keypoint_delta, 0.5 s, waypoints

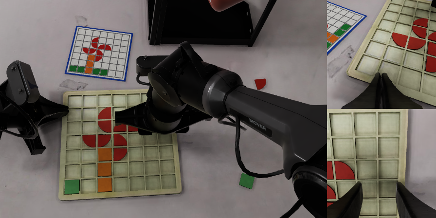R 58 664 303, 0 99 16, 100 -1 9, 38. L -131 687 337, 76 56 33, 40 -1 -92, 0. Camera 702, 9 89 45, 100 -10 0

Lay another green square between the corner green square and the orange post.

R611514559492498508501499511 L495516491490517493490519492
